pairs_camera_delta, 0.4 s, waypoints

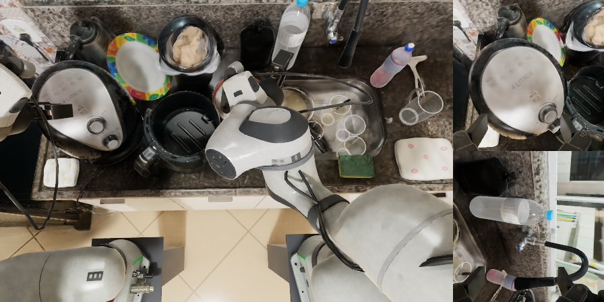R 145 -202 712, 45 -65 61, 10 -64 -76, 88. L -386 -91 625, -1 -20 98, 100 0 1, 88. Camera 974, 0 -29 -96

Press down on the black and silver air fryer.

R: position x=-206 y=+39 z=+32 rotation rx=+6.4 ry=-2.5 rz=-33.5
